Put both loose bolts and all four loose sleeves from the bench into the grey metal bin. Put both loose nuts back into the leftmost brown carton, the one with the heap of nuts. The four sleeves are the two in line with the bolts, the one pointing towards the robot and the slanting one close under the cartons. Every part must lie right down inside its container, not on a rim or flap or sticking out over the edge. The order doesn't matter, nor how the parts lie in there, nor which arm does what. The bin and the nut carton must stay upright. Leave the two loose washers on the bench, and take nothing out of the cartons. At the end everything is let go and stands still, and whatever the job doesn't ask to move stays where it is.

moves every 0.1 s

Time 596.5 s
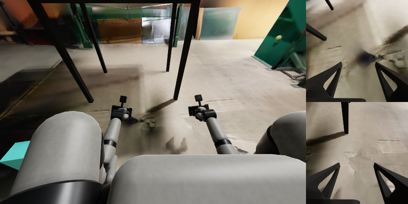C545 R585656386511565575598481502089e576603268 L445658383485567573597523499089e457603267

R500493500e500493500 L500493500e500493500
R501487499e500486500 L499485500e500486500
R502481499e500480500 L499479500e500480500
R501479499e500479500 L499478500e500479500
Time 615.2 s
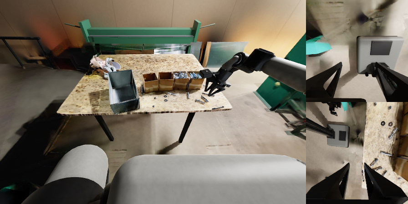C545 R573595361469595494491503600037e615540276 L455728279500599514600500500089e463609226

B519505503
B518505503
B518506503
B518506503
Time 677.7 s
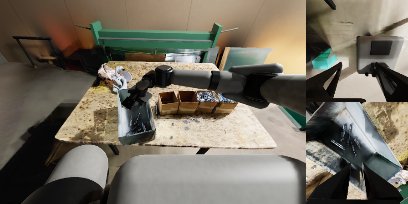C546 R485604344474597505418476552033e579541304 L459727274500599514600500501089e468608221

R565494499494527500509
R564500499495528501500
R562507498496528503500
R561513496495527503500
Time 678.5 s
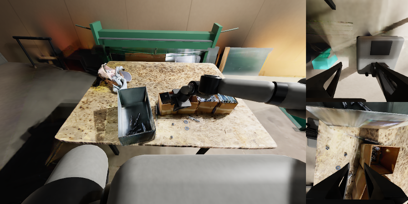C546 R533610346474595517482478596037e610537283 L459727274500599514600500501089e468608221

R559518494496528505500e525504468
R558521493496527505500
R557525493497527505500
R555526493498527505500
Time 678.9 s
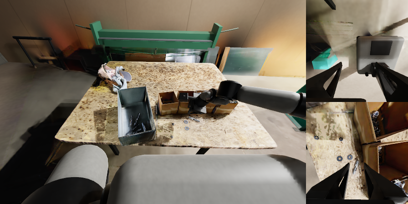C546 R556617346475593526522480595037e618539272 L459727274500599514600500501089e468608221

R544530491498524505500
R536531493498521504500
R520528495498513503500
R510523496499507502500
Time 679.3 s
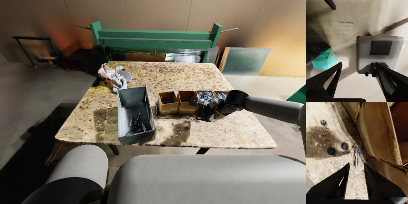C546 R569628345479593530545482588037e620542268 L459727274500599514600500501089e468608221

R501512498500503502500
R497503499
R496498500
R497498500
R497498499
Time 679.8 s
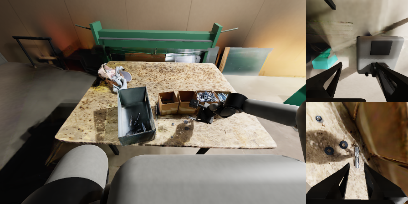C546 R570631344478593531547482587037e620543267 L459727274500599514600500501089e468608221

R497499499
R498499500
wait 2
R502506501499499500500
R505512504499498500500
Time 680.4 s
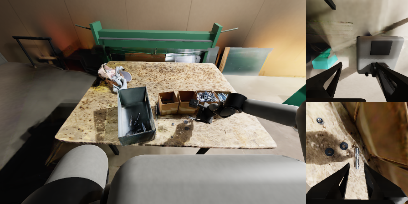C546 R569632345477592531546483587037e620544267 L459727274500599514600500501089e468608221

R504515504
R499513502499498500500
R495509502
R497507501
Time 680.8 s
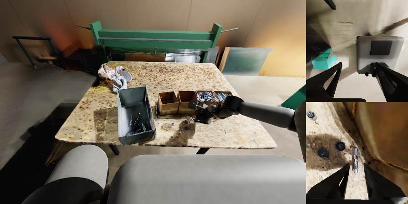C546 R569636346477592530545483587037e619547269 L459727274500599514600500501089e468608221

R499507500499499500487
R499508500499499500487
R500506499499499500468
R500503499499499500477
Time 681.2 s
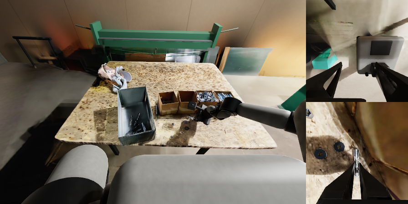C546 R569638347476592530545483588012e619549269 L459727274500599514600500501089e468608221

R500501499499499500489
R500501499499499499489
R501501499499499499489
R502494497
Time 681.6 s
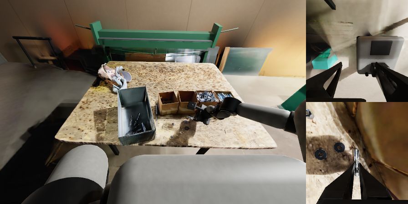C546 R569638347476592530544483588012e619548269 L459727274500599514600500501089e468608221

R504487495
R507476493
R506468490
R505478494
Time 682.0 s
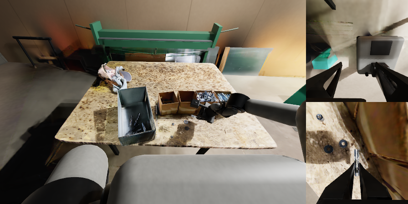C546 R571630345477593530544483588012e621542267 L459727274500599514600500501089e468608221

R505491498
R499499498
R499500498
R499500498
R500500498
R499500498
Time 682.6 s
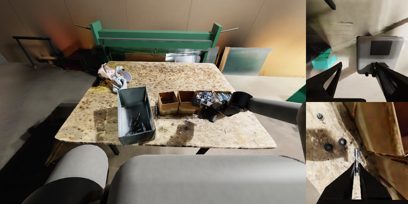C546 R572629345477593530544482588011e621540266 L459727274500599514600500501089e468608221

hold
hold
hold
hold
R492487498500496501490
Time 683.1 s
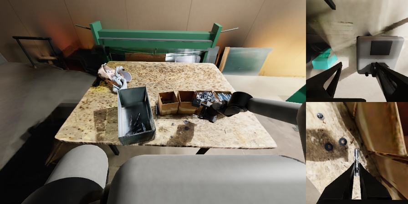C546 R572629344477593529544483588011e621540266 L459727274500599514600500501089e468608221

R485475497500492501490
R466465497501483500490
R453464497502478499490
R439469493501476500490
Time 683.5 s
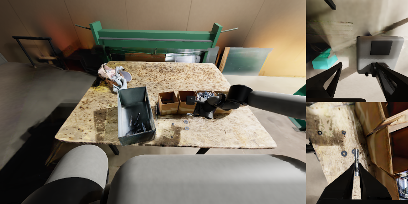C546 R557618340470593521522485596011e620537268 L459727274500599514600500501089e468608221

R435473493501475501490
R435477493502475501490
R434477494502475500490
R432478493502475500490e476500534
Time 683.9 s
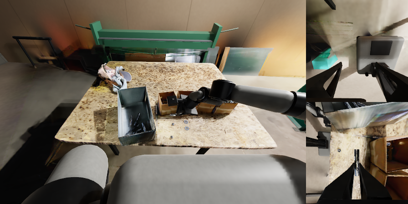C546 R531610334464593508488487598011e614540278 L459727274500599514600500501089e468608221

R432478494502475501490e471498536
R436480497502475500490
R435481496502475500490
R431487491502475501490
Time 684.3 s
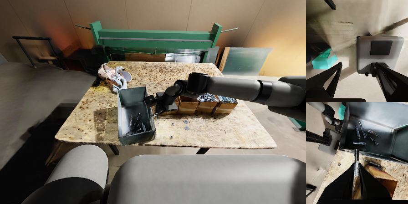C546 R506604331463593496456486589011e600541292 L459727274500599514600500501089e468608221

R431492491502475501490
R435505491501475500490
R437515492501476500490
R450532492501477500490
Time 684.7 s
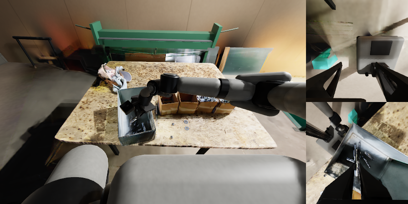C546 R481608327467593485429485569011e582547302 L459727274500599514600500501089e468608221

R461543493500477501490
R479548495499480500490
R489545498500484499490
R495533499500490500490
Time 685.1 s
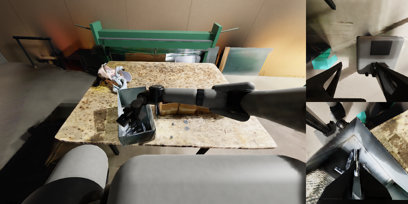C546 R474625326472593476414486549012e570555304 L459727274500599514600500501089e468608221

R497524498500494500490
R498512500501497500515
R498504501501499500515
R498500502501500501513
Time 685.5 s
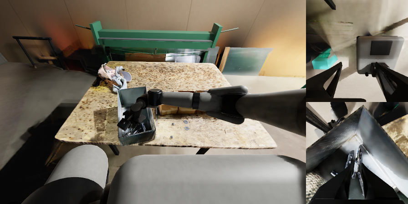C546 R473630325473593475412487545024e568558304 L459727274500599514600500501089e468608221

R499500503
R500500503
R500500503
R500500502
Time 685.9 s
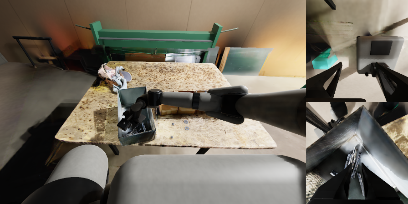C546 R473630325473593475412486545024e568558304 L459727274500599514600500501089e468608221

hold
hold
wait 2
R501487501501501499500
R503473501502502498500
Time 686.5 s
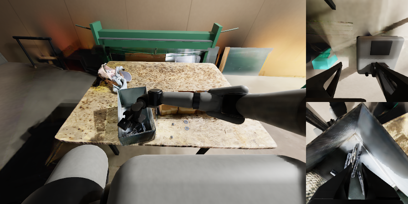C546 R474629326473594477413486547024e569556304 L459727274500599514600500501089e468608221

R511454503504503496500
R518443503504504494500
R533449507504506493500
R545460510504507493500
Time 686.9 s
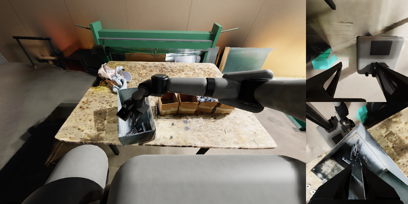C546 R481609327477596485415488551024e577544304 L459727274500599514600500501089e468608221

R558478511503507492500
R564488511503507492500
R566498512503507492512
R566505510503506492512
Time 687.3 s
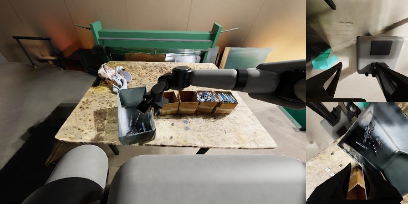C546 R505606333486599491419493559032e592535298 L459727274500599514600500501089e468608221

R563516508503506492507
R559521509504506493500
R549530508504506494500
R541537506503505494500
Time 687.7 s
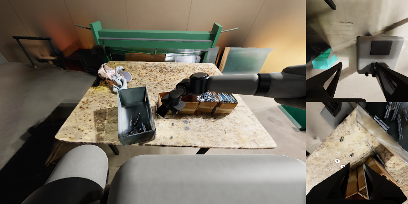C546 R527616337494600498424497564035e601532291 L459727274500599514600500501089e468608221

R526541501501504495500
R517539501501504495500
R506529500501503497500
R499522498
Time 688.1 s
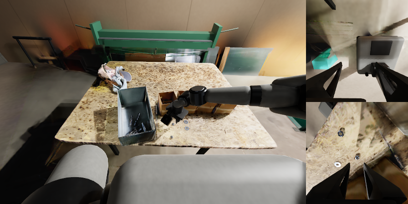C546 R533630338500600500426500568035e600538291 L459727274500599514600500501089e468608221

R498510499
R500503499
R499499499
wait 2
R499506501
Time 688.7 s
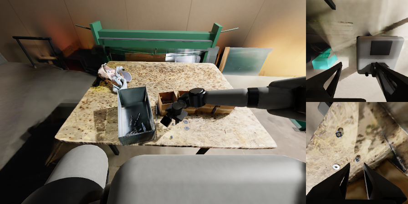C546 R533632338500600500426500568035e600540291 L459727274500599514600500501089e468608221

R500512502
R500515500
R500513498
R499509499
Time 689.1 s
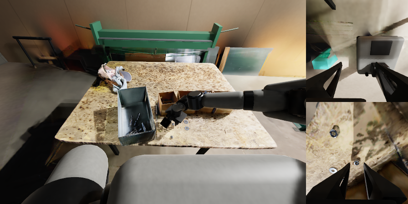C546 R534637338500600500427500568035e599542292 L459727274500599514600500501089e468608221

R499507499
R499505499500500499489
R499504499500500500489
R499503499500500500469
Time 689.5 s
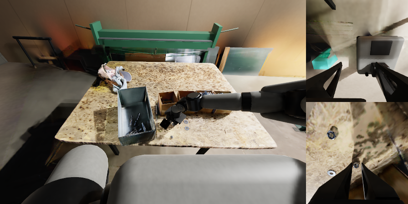C546 R533639338500600500427500568018e598544292 L459727274500599514600500501089e468608221

R501501500500500500477
R501500500500500500488
R501500500500500500488
R500500500500500500488
R500495500
R501489499
R500478499
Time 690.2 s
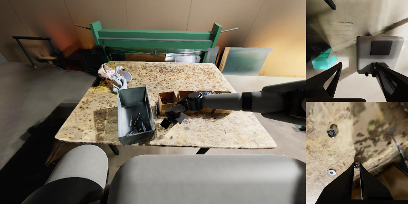C546 R534637338500600501427499568013e599543292 L459727274500599514600500501089e468608221

R500468500
R500477500
R501489502
R501497499
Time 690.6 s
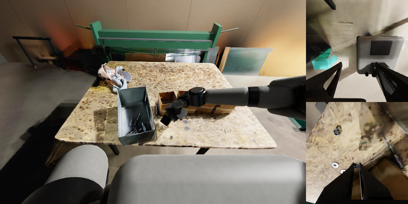C546 R533631339500600502426498567013e600539291 L459727274500599514600500501089e468608221

R501498498
R501498498
R501498498
R501498499
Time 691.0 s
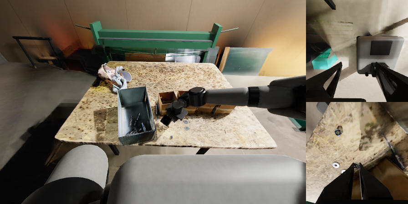C546 R534631338500600501426499568013e600539291 L459727274500599514600500501089e468608221

R500498499
R500498499
R499498499
hold
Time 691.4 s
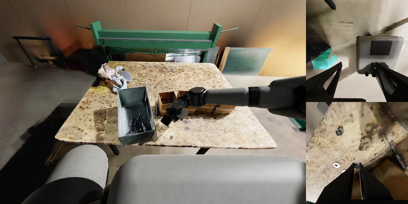C546 R534631338500600501427500568013e600538291 L459727274500599514600500501089e468608221

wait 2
R499485502500503500490
R499472502500506500490
R497453513501511500490
R498444519501515499490
